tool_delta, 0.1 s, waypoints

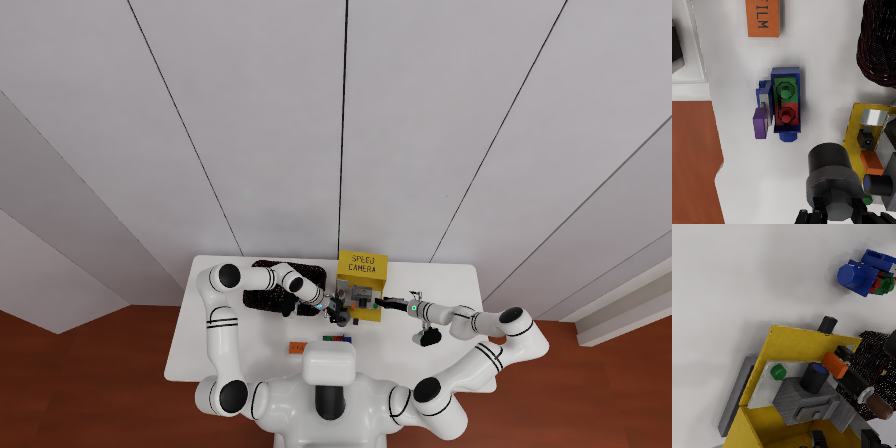R 177 1253 451, -59 69 43, -81 -50 -31, 34. L 36 1250 399, 48 88 -3, 5 1 100, 27. Camera 1435, 1 85 52, 100 -1 0

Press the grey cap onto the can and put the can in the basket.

R483505500500501489501 L584553447485501474473
